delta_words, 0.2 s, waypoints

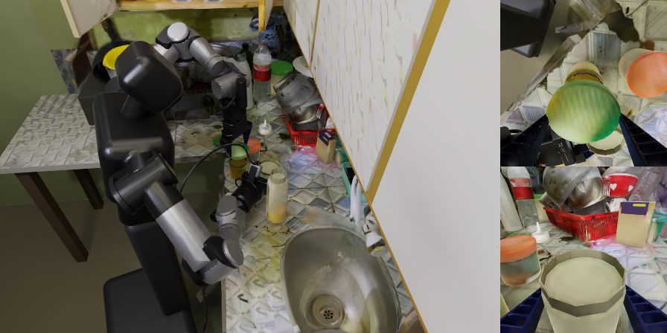R 68 931 938, 47 8 88, 88 0 -47, 84. L -54 846 978, 0 100 0, 63 0 77, 88. Camera 986, 0 69 72, 100 1 0

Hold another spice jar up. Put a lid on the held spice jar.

R down 3 near 1 tipaway 0 close 41 L right 0 close 41
